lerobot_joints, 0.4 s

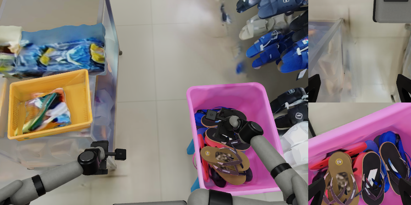R joints -22 92 -24 -122 26 25 -51, 425 -327 829, 23 31 -92, 92 -37 11, 89. L joints -54 73 -74 -141 -6 58 -58, 309 176 803, 0 0 -100, -100 1 0, 89. Camera 29 -34 1921, 44 -2 -90, -6 -100 -1
{"right_j1.pos": -21.7, "right_j2.pos": 92.3, "right_j3.pos": -23.8, "right_j4.pos": -122.3, "right_j5.pos": 26.4, "right_j6.pos": 24.6, "right_j7.pos": -50.5, "right_grip.pos": 99, "left_j1.pos": -53.9, "left_j2.pos": 72.6, "left_j3.pos": -73.6, "left_j4.pos": -141.1, "left_j5.pos": -6.4, "left_j6.pos": 57.8, "left_j7.pos": -58.2, "left_grip.pos": 99}

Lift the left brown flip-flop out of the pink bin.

{"right_j1.pos": -26.0, "right_j2.pos": 95.2, "right_j3.pos": -34.2, "right_j4.pos": -121.4, "right_j5.pos": 27.9, "right_j6.pos": 32.9, "right_j7.pos": -47.2, "right_grip.pos": 99, "left_j1.pos": -53.8, "left_j2.pos": 72.9, "left_j3.pos": -73.6, "left_j4.pos": -141.0, "left_j5.pos": -6.4, "left_j6.pos": 57.4, "left_j7.pos": -58.1, "left_grip.pos": 99}
